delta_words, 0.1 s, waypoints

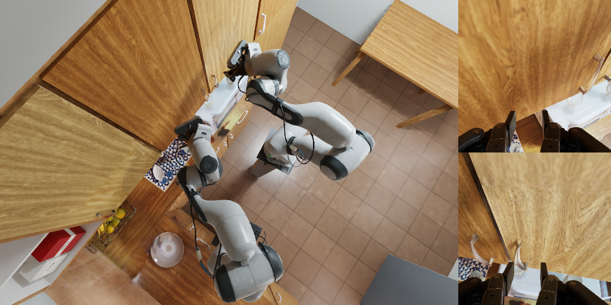R -6 975 594, -59 74 33, 49 -1 87, 36. L -195 1009 322, -35 67 65, 88 0 47, 36. Camera 1785, 0 98 18, 100 0 0

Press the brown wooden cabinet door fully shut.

done
